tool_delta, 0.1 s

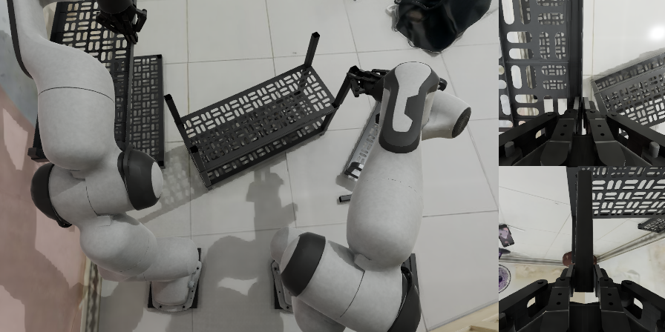R 312 746 556, -43 51 75, -87 -2 -49, 21. L -313 659 614, 0 100 -1, 100 0 8, 4. Camera 1190, 1 94 35, 100 -1 0

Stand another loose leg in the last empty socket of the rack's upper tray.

R513482522504499500479 L500500500500500500496
